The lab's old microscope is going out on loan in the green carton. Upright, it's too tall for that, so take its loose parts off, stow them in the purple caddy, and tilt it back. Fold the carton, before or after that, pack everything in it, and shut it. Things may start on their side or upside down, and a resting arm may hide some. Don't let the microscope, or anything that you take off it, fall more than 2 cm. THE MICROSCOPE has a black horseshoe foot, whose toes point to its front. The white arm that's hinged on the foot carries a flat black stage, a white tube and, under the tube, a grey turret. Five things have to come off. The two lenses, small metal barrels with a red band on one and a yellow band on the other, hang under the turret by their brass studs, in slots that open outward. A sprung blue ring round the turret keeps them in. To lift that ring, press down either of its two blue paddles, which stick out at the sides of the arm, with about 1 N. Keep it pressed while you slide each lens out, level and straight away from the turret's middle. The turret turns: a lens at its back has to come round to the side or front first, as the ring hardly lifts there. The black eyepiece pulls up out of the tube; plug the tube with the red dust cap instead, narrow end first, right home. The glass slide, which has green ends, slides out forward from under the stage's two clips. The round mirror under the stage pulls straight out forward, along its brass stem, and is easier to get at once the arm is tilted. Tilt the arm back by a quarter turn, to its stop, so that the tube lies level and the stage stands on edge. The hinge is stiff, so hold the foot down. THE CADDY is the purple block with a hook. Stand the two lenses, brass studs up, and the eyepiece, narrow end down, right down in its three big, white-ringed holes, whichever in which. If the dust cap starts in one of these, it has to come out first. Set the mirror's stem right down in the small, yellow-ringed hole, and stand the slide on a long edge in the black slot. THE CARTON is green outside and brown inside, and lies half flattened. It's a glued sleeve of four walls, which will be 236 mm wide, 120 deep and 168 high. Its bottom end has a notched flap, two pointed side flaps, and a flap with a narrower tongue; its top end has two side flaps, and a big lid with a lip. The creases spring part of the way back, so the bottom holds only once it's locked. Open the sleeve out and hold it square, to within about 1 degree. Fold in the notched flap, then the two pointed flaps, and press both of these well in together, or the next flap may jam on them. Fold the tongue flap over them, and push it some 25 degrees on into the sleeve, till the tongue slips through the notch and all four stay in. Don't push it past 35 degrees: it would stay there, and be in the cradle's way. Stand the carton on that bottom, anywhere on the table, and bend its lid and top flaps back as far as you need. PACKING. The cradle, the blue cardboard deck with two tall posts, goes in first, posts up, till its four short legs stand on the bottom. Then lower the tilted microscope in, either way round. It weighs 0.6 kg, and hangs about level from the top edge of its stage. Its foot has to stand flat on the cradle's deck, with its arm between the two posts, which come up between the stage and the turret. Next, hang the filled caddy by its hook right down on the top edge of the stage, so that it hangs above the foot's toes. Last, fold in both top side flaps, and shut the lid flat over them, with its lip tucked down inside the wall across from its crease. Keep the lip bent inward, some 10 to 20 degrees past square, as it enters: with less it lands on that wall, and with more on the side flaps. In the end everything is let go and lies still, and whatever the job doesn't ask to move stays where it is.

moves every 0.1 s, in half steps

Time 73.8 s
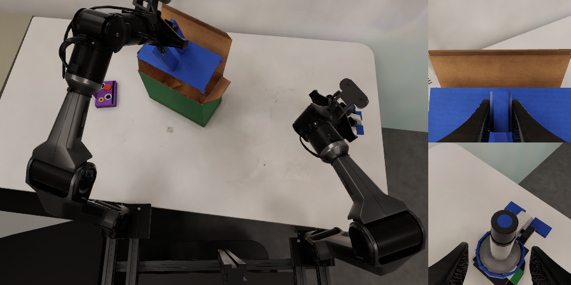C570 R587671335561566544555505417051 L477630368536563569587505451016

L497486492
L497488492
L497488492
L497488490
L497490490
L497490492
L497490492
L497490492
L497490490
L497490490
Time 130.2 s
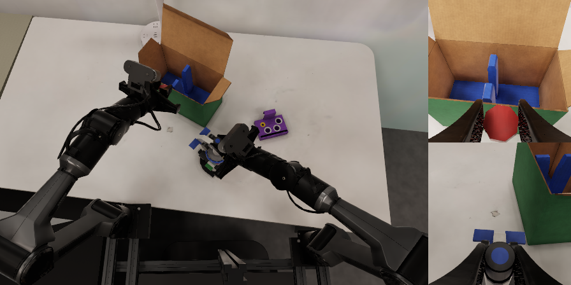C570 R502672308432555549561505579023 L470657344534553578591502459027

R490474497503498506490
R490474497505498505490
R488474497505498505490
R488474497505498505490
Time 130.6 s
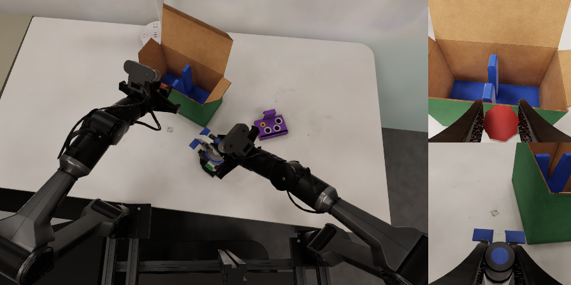C570 R503672308433556549561505579023 L470657344534553578591502459027

R490472497505498507490
R490474499505498507490
R490472499505498505490
R490474497505498505490
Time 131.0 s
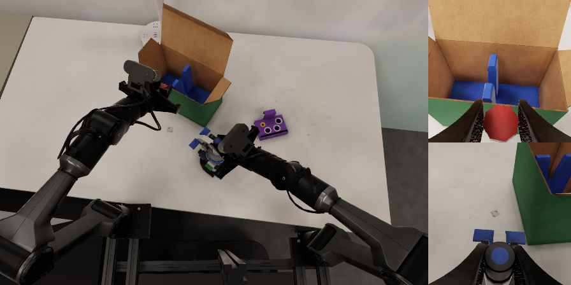C570 R502672307432555548561505579023 L470657344534553578591502459027

R490474497503500506490
R488474497505498505490
R490472499505498507490
R488472499505498507490
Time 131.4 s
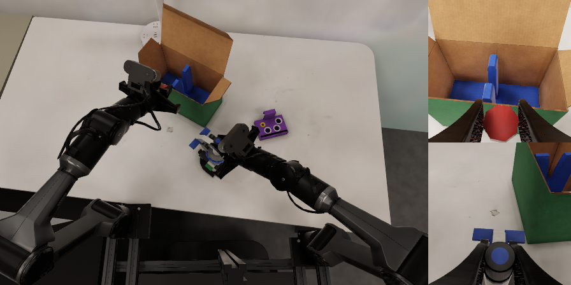C570 R503672307433556549561505579023 L470657344534553578591502459027

R488474497505498505490
R490474497505498505490
R490474499503498508490
R490474499505498507490
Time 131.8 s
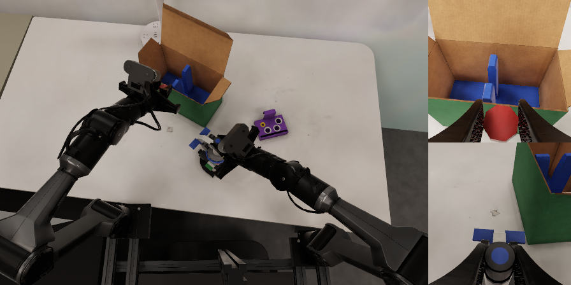C570 R502672307432556548561505579023 L470657344534553578591502459027

R488474497505498505490
R490474497503498506490
R490474499503500506490
R490460497505498505490
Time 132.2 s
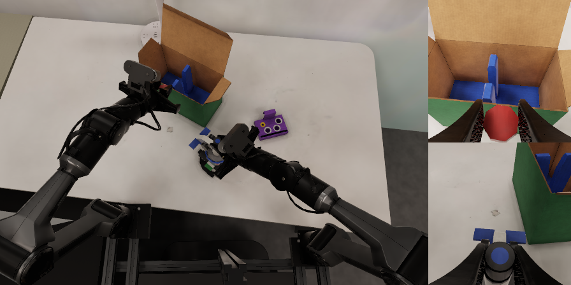C570 R502672307433556548561506579023 L470657344534553578591502459027

R490444497505498507490
R492428501505498507490
R495414505507500507490
R511438525507510507490
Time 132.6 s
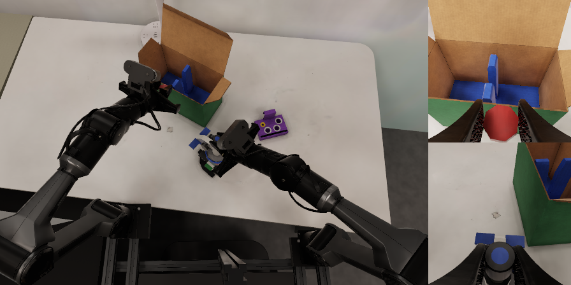C570 R502667308433557548562506579023 L470657344534553578591502459027

R526470545507520507490
R537502556506524503490
R525500541506518503490
R529510541506518503490
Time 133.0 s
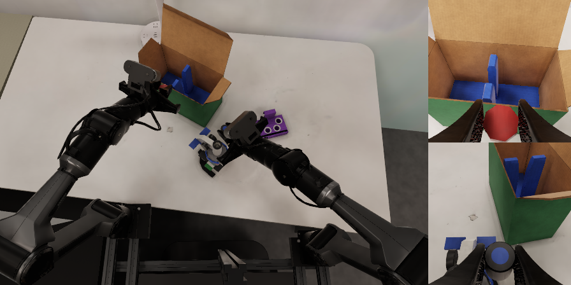C570 R508669316440556557570504571023 L470657344534553578591502459027

R535516544506518503490
R545522553506522503490
R531510539504516504490
R533510536506516503490
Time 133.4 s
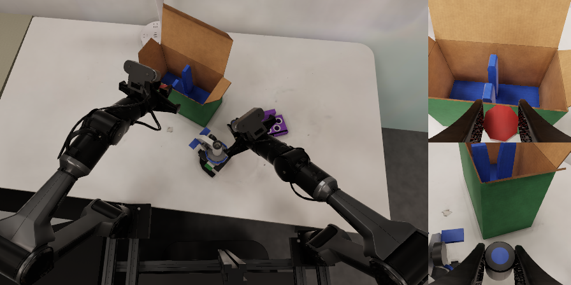C570 R514675323447557563578503563023 L470657344534553578591502459027

R539514540507518505490
R550522546506522503490
R534512534507516505490
R538512532507514505490
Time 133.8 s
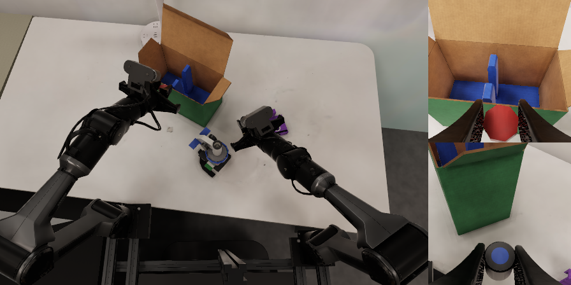C570 R522682328455557569585502553023 L470657344534553578591502459027

R544516533507516505490
R555524538507520505490
R536512528507514505490
R537512524507514505490
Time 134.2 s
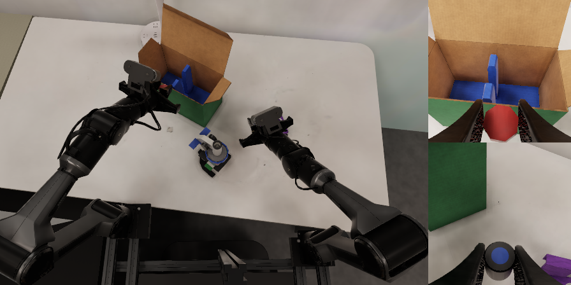C570 R530688332462557573589502545023 L470657344534553578591502459027

R545516523507514507490
R557524525507518507490
R541514519507512507490
R528514515507510507490
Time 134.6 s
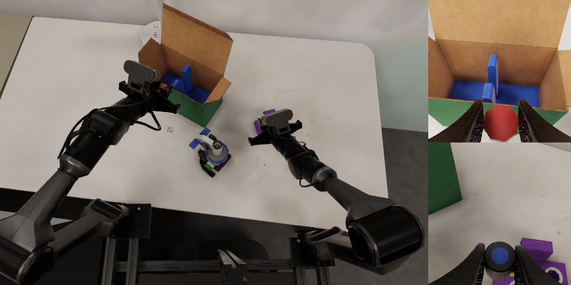C570 R539695335468556576593504536023 L470657344534553578591502459027

R522514512507508507490
R522516512507508507490
R517512510507506505490
R509500511507504505490
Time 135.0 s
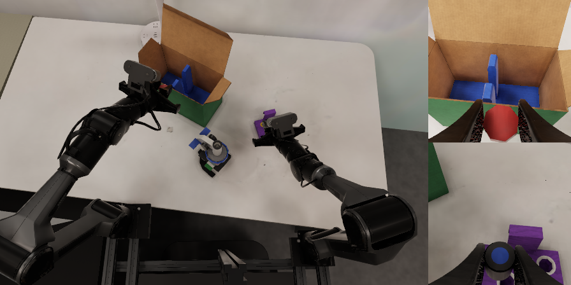C570 R543700336470556577595506532023 L470657344534553578591502459027

R501498510506502503490
R497500508506500503490
R495502509506500501490
R495500509506500501490
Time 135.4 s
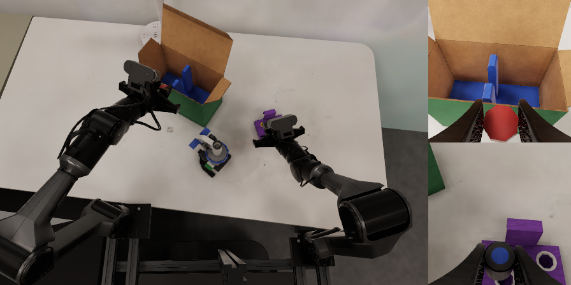C570 R544703336470556577595506532023 L470657344534553578591502459027

R493498509508500501490
R493498509508500503490
R493496509508500501490
R493490509506500501490
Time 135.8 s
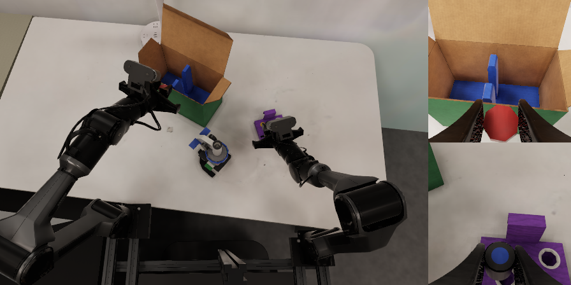C570 R544706336470556578595506532023 L470657344534553578591502459027

R493486509506500501490
R493484507506500501490
R493484507506498501490
R493482507506500501490
R495482509506500503490
R495482509506500501490
R495482509506500501490
R495482509506500501490
R495482509506500501490
R495482509506500501490
R495482509506500501490
R495482509506500501490
R495484507506500501490
R495484507506500501490
R495486507506500501490
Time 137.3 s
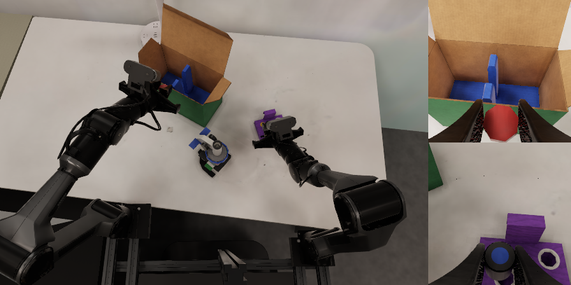C570 R544705336470555578595506532023 L470657344534553578591502459027

R495486507
R496488504
R496490504
R496490504
R496490504
R495490505
R495490505
R496490504
R496490504
R498492502 L526498485500508500490
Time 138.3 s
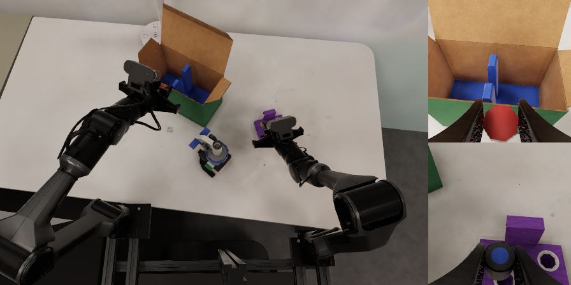C570 R544705336470554579595506531023 L470657344534553578591502459027

R498496502 L555498469500518498490
R500498502 L570498460498524496490
R500500500 L575500451498526496490
R504506498 L574500445498528496490
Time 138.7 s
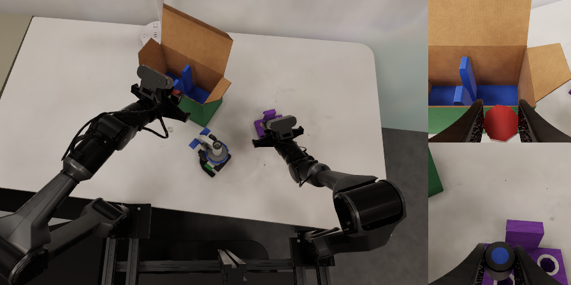C570 R544704337470553580595506532023 L480657338544552573585501448027

R506510497 L574500443496528496490
R506512497500502500490 L571500439496528496490
R506512497 L571502435496528496490
R506510497 L567500434496528496490
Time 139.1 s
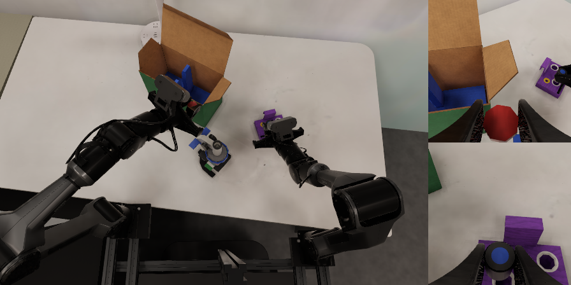C570 R544706337470553580595506531023 L491656329556552565576500435027

R504506498 L562502430494528497490
R504504498 L560502426494528499490
R504504500 L556502427494528499490
R504504500 L536502449494518499490
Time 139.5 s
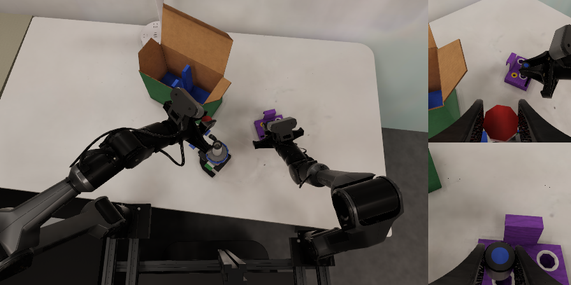C570 R544706337470552580595506531023 L500656318565552555565497424027

R504504498 L529506456496516498490
R504504500 L527510457496516498490
R504504500 L529514454496516498490
R504502500 L526512461498514498490
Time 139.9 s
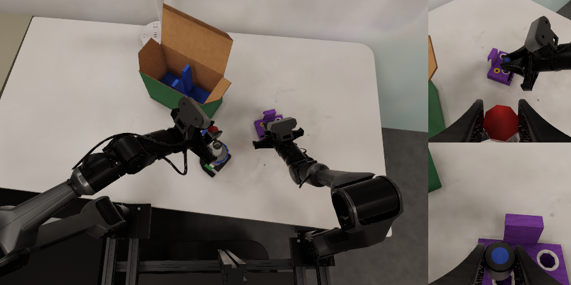C570 R544706337470553580595506531023 L503658312569554548559496419027

R504502500 L519506474498510496490
R504502500 L512508484500506496490
R504502500 L509512491
R504502500 L507514493
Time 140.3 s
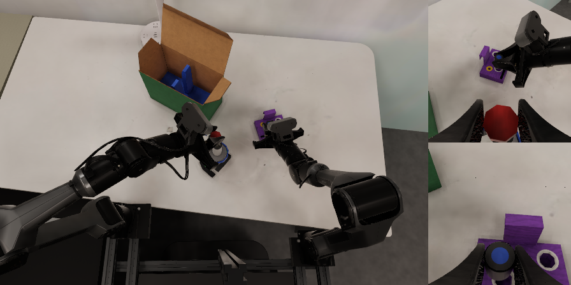C570 R544706337470553580595506531023 L505660310571553546556496417027

R504502500 L505514495
R504502500 L505514495
R504502500 L505516495
R504502500 L507512495
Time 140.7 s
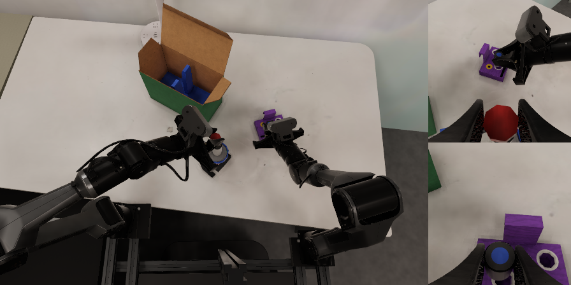C570 R544706337470553580595506531023 L504663309571553546556496417027

R504502498 L508506497
L508502497
L506502497
L506502497
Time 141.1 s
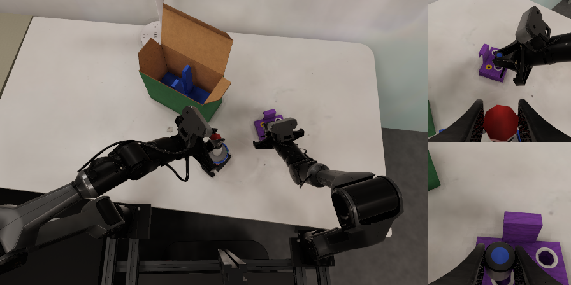C570 R545706336470553580595506531023 L505663309572552546556496417027

L506504497
L506504497
L506504497
L506502497
L506504497
L506504497
L506502497
L506504497
L506504497
L506502497
L506502497
L506504497
L506504497
L506504497
L506502497
L506504497
L504504498
L504504498
L504504498
L504502498
L504502498
L504502498
L504502498
L504502498
L504502500
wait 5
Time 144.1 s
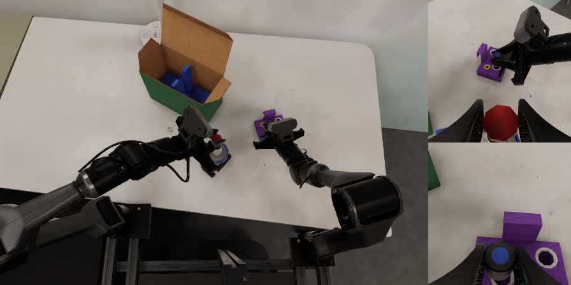C570 R545706336470553580595506531023 L505663309572553545556495417027

hold
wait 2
R502506502 L502504500
R504510502 L502510500
R504514500500502500490 L504516500
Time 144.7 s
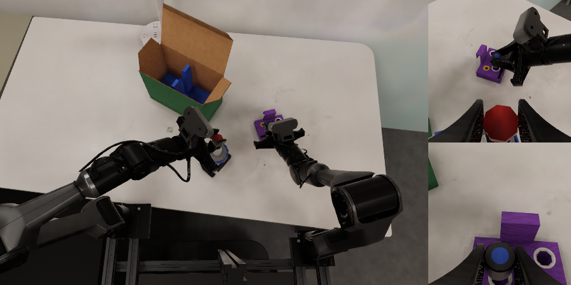C570 R545707337471552580595506531023 L506663309572552545556495417027

R504516500 L502522500
R502516498 L500520498
R500512500 L498518500
R500512500 L498514500
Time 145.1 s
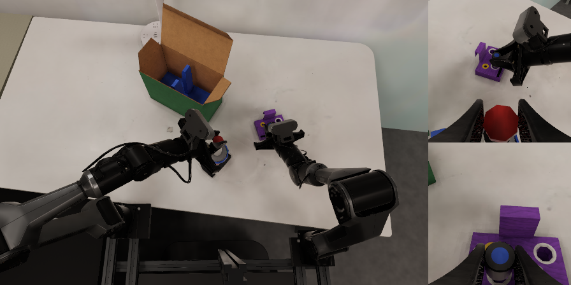C570 R545709336471552580595506530023 L506666309572552545555495417027

R500510500 L498514500
R500510498 L498514500
R500510498 L498514498
R500514500 L498518498
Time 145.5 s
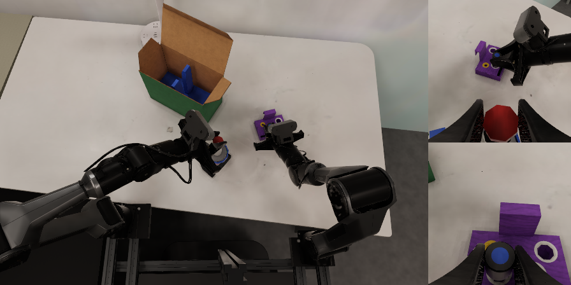C570 R546710336471552580595506530023 L506667309573552545555495417027

R500518500 L498522498
R500520500 L498526498
R500520498 L496532498
R500516498 L494532499496500504490
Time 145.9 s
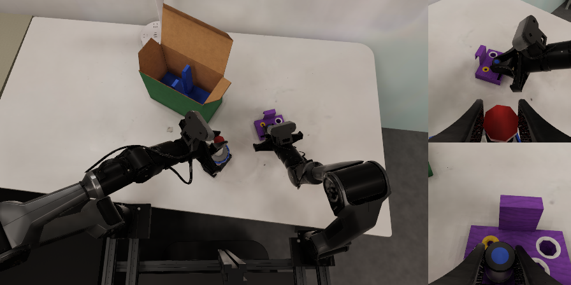C570 R546713336471552580595506530023 L507668309574549546555495417027

R500510498 L494538497495500507490
R498506500 L494544497495500509490
R498504500 L492544497493500509490
R498504498 L489544495493500509490
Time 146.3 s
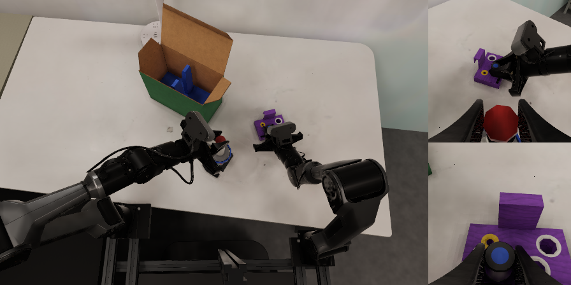C570 R546713336471552580595506530023 L508668309575547546555495417027

R498504498 L487542493493500511490
R498504498 L487542493493500511490
R498504498 L487536495493500511490
R498504498 L490524497495500509490
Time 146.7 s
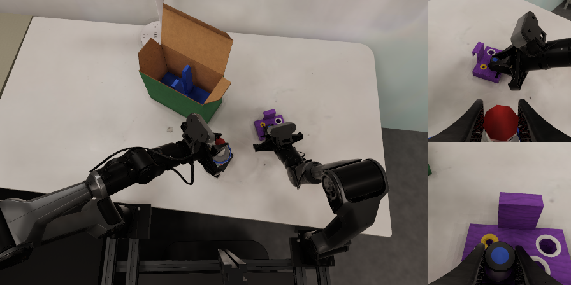C570 R546713336471552580595506530023 L508671309574549545555494417027

R498504498 L490522497497500508490
L490522497495500507490
L490520497495500507490
L490520497497500508490
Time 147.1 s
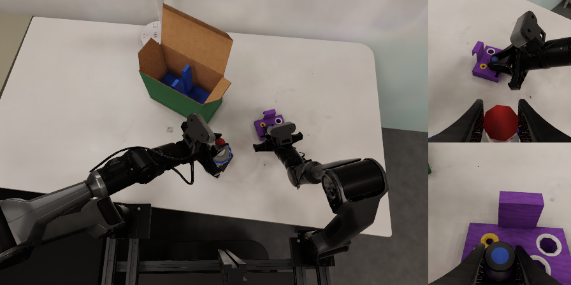C570 R546714336472552580595506530023 L508671309574549545555494416027

L490520497497500506490
L490520497495498507490
L490518497497500508490
L490518497495500507490
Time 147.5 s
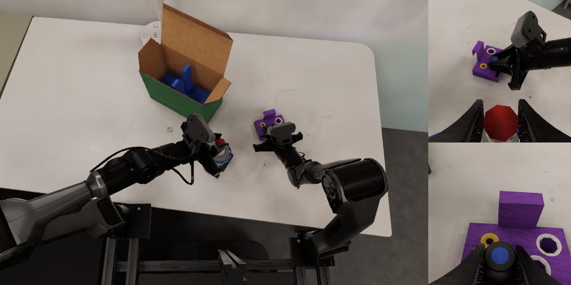C570 R546714336472552580595506530023 L508671309574550545555494417027

L490518497497500506490
L490518497497500508490
L490520497495500507490
L490518497497500506490
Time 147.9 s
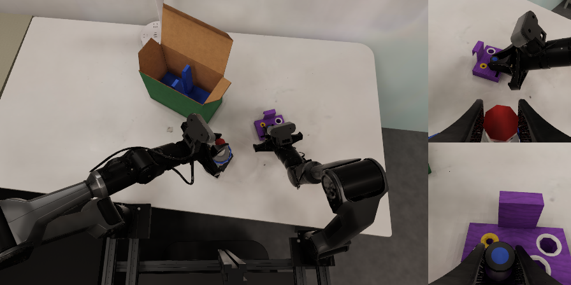C570 R546714336472552580595506530023 L508671309574550545555494416027

L490518497497500508490
L490518497495498507490
L490518497497500506490
L490518497497500506490
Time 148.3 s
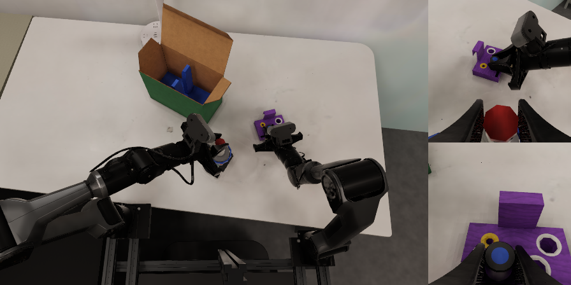C570 R546714336472552580595506530023 L508671309574550545555494417027

L490518497497500508490
L490518497497500506490
L490518497495500507490
L490518497497500506490
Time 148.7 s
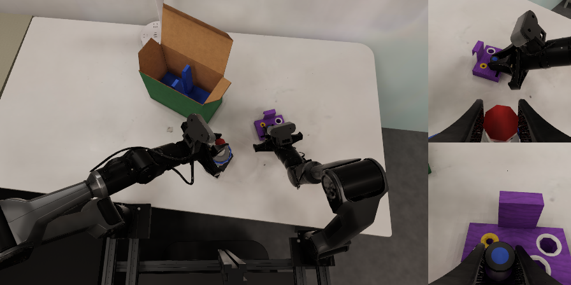C570 R546714336472552580595506530023 L508671309574550545555494416027

L490518497497500506490
L490518497495498507490
L490518497495498507490
R500500500498500500514 L490518497495500507521
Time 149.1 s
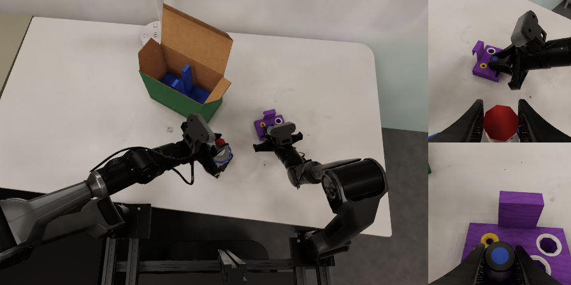C570 R546714336472552580595506530024 L508671309574550545555494417028

R500500500498500500512 L490518497497500506521
R501472494500500500509 L472492487497500508517
R503442488 L457466479497498506500
R489426475502498500494 L448472482490496515460
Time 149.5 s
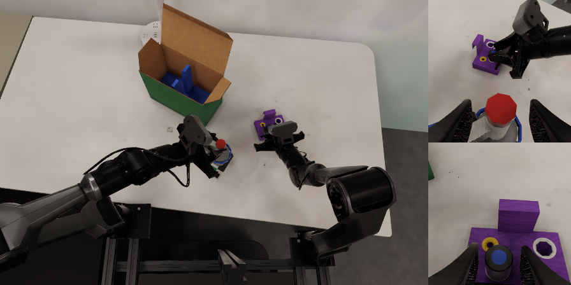C570 R546709335471552580595506530033 L504670307572553544555494417039

R471428463504494502494 L449484494486492522460
R474454467502494500500 L462500499488492520468
R465470462504492500500 L466516504488490522487
R454478453506490499500 L467526512488488522500
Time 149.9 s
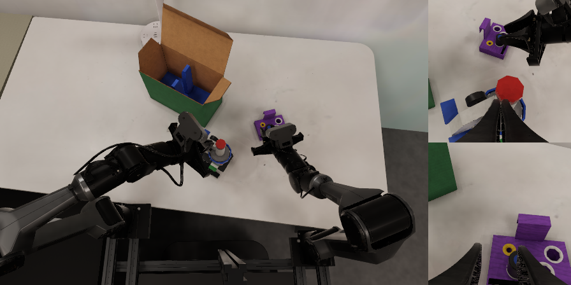C570 R542701330468551580594505534029 L500669306566562543558494419000

R447478448508488501500 L470530516487486524500
R451476441512488501500 L468534518487484526500
R454472439514488500500 L464534520487482526500
R460472438516488500500 L464532520489482525500
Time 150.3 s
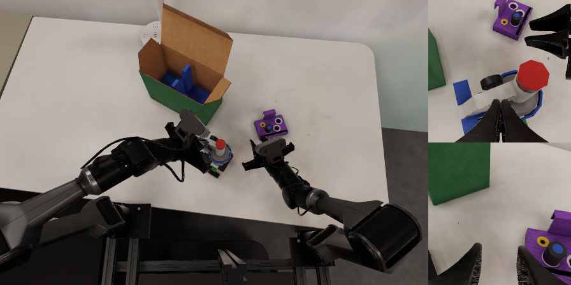C570 R532700318461548579590502543029 L496674309554573542565496424000

R470476433514488498500 L462534521489482525500
R477478428514488496500 L460536523491480525500
R482482430514488496500 L462534523493482523500
R465486442508490501500 L470540518496486517500
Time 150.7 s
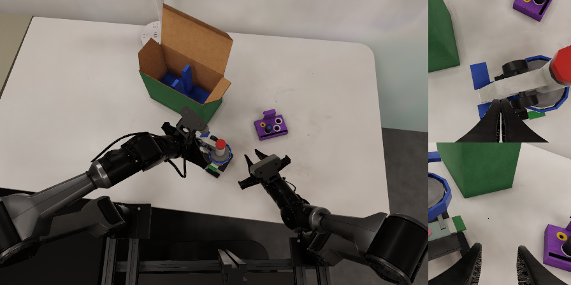C570 R528698306456544578586497551029 L492679311541581543571500430000

R448488454503490506500 L479542511497492510500
R439490463499490508500 L483542508499494508500
R455490479499494506500 L487534506501496506500
R460492487499496506500 L489520505
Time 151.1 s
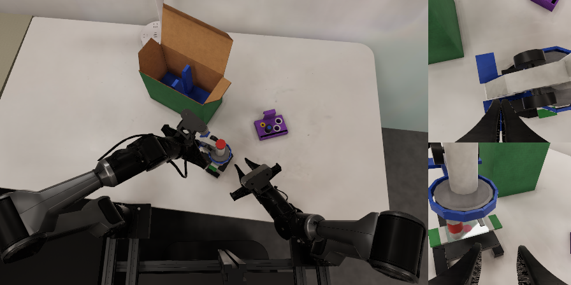C570 R520698299451544575583499556029 L490685312538582543573502432000

R460494489499496506500 L491508505
R460496489497496506500 L490506503
R463494490497496508500 L490506503
R469494494497498506500 L490506503
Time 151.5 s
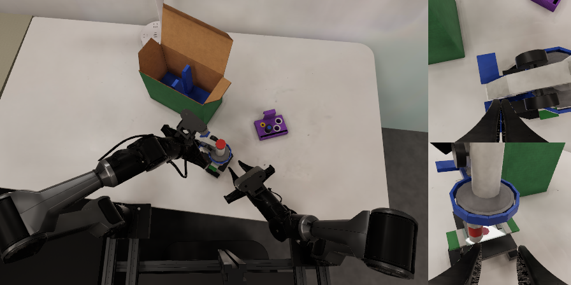C570 R515698297448544573581500558029 L490685312538582543574502432000

R473496493497498506500 L490506503
R475496495497498506500 L490506503
R475498495497498506500 L490506503
R475496495497498506500 L492504501
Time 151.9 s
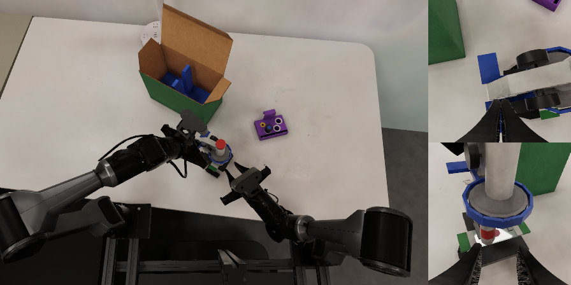C570 R512698296446545572581502559029 L490685313538582543574502432000

R477494495499498506500 L492504501
R484494498499500506500 L492504501
R488494499 L492504501
R490492503 L492504501
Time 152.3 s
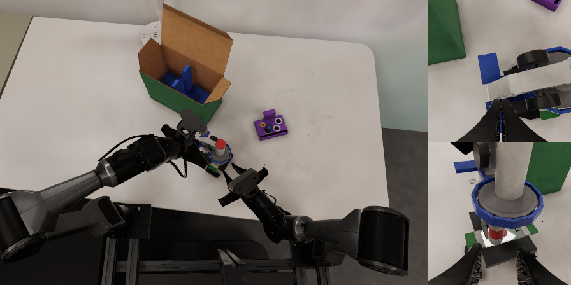C570 R511698295446545571580503560029 L490685313538582544574502432000

R492492503 L492504501
R492492503 L494504501
R492492503 L494504501
R492492503 L496502498
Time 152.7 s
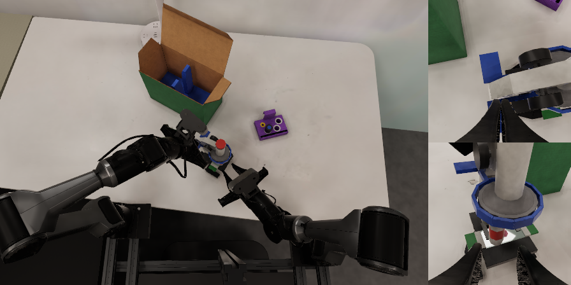C570 R511698295445545571580503560029 L490685313537582544574503432000

R492492503 L496502498
R492492503
R492492503 L496502500
R492492503
R494494503
R496496502
hold
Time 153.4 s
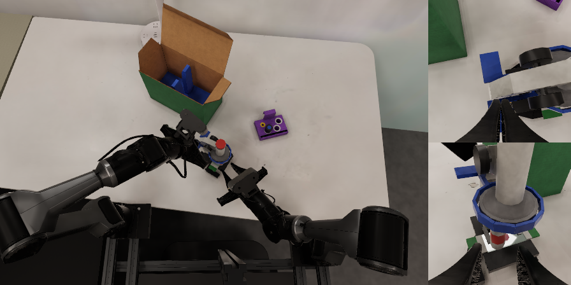C570 R510698295445544571580504559029 L490685313537582544574503432000

hold
R491504511
R484510520
R482510522502500502500
R482506520
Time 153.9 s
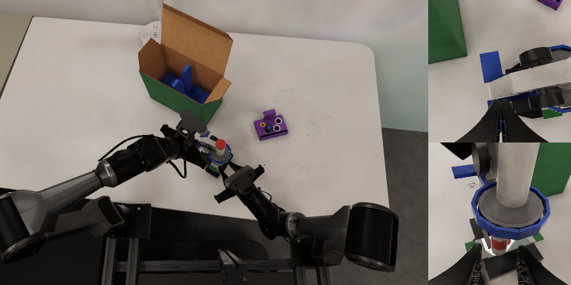C570 R508699298446544571581505559029 L490685313537582544574503432000

R486504518
R488504516
R488504516
R491502513
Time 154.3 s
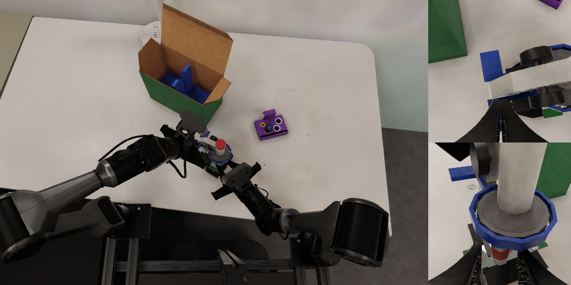C570 R506701300445543572581505559029 L490686313537582544574503433000

R491500513502500502500
R491502513
R493500509
R495498505
